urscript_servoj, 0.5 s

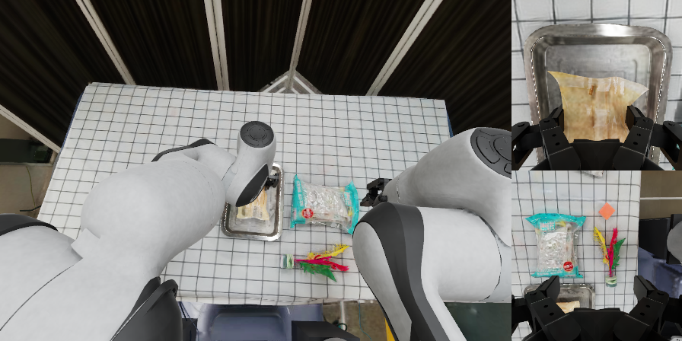R joints -1 -40 0 -154 1 112 46, 322 -251 300, -4 2 -100, -100 4 4, 85. L joints -29 24 0 -127 0 150 -71, 485 -17 51, 0 0 -100, -6 -100 0, 65. Camera 210 -6 865, 37 -2 -93, 2 -100 3
servoj([-0.0099, -0.6990, -0.0039, -2.6873, 0.0174, 1.9485, 0.8046]) # right
rq_move(0) # right
servoj([-0.4993, 0.4137, -0.0004, -2.2097, 0.0008, 2.6254, -1.2329]) # left
rq_move(60) # left

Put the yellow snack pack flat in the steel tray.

servoj([-0.4989, 0.4752, -0.0015, -2.1995, -0.0081, 2.6704, -1.2315]) # left
